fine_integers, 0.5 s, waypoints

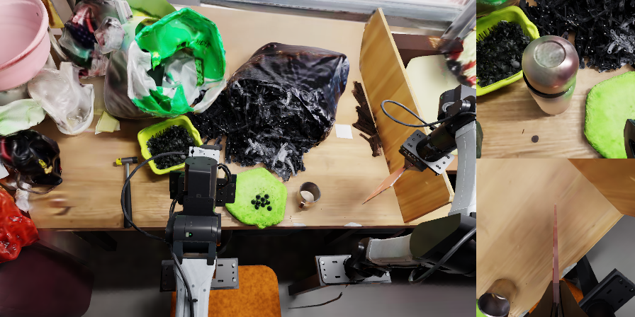R 219 -318 229, 9 -9 -99, -76 -65 -1, 3. L 191 207 219, 74 -4 -67, -6 -100 0, 97. Camera -110 200 854, 48 -10 -87, -4 -99 9
21929,-31792,22865,28093,-12879,1886,255,19138,20739,21860,28480,-850,12635,9733

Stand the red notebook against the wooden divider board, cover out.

26296,-36173,20513,31220,-2403,1078,0,19158,20759,21844,28489,-880,12629,9782
